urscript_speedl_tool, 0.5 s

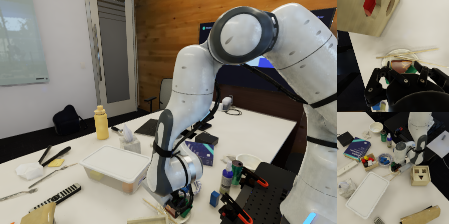R 23 616 513, 0 100 0, -67 0 75, 86. Camera 642, 1 34 94, 100 -3 0

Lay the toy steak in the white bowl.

speedl(in_tool([-0.009, 0.001, 0.022, 0.00, 0.00, 0.03]), a=5)
rq_move(5)
